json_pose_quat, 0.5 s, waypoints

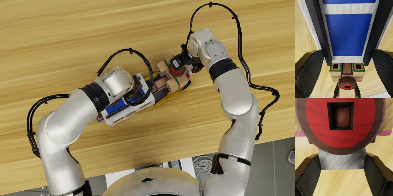R 361 -190 148, 1 1 -100, 94 33 1, 52. L 299 -11 172, 7 -23 -97, 95 32 0, 64. Camera 126 -11 894, 19 -4 -98, -18 -98 0
{"right": {"position": [0.361, -0.190, 0.148], "rotation": [0.002, 0.579, 0.815, 0.007], "gripper": 0.052}, "left": {"position": [0.299, -0.011, 0.172], "rotation": [0.099, 0.580, 0.805, -0.073], "gripper": 0.064}}

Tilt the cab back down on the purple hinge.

{"right": {"position": [0.350, -0.158, 0.173], "rotation": [-0.069, 0.577, 0.811, 0.058], "gripper": 0.050}, "left": {"rotation": [0.098, 0.580, 0.805, -0.072], "gripper": 0.023}}
